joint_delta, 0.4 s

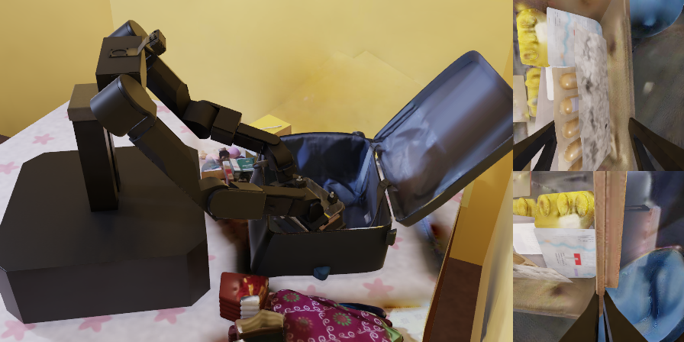R joints -37 3 24 -37 -20 17 54, 547 -100 110, 24 26 -94, 46 -88 -13, 3. L joints 35 -6 -36 47 6 -42 -43, 500 38 117, 21 -34 -92, -92 -40 -7, 69. Camera 154 -1482 1318, 12 82 -56, 99 -14 0

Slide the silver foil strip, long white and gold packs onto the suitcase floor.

R500500500500500496497497 L496497505505505497500501
